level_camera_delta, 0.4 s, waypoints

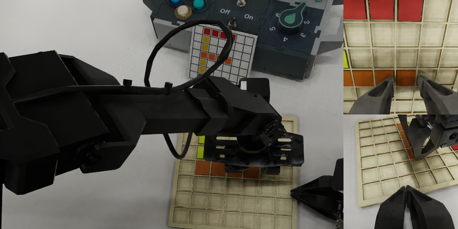R 110 711 183, -79 54 29, 35 1 94, 0. L 37 708 231, 0 100 0, 99 0 -12, 30. Camera 729, -13 89 43, 99 14 0

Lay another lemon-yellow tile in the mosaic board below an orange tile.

R501503500499500499500 L497491501500500500499
